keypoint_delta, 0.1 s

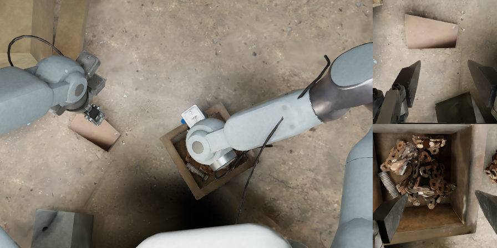R 85 1316 235, 13 98 15, 81 -20 55, 79. L -243 1236 292, 0 100 -1, 86 -1 -52, 56. Camera 1450, 0 98 21, 100 0 0

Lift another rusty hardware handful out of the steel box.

R491503499491501498506503492 L500500500496500503503500498
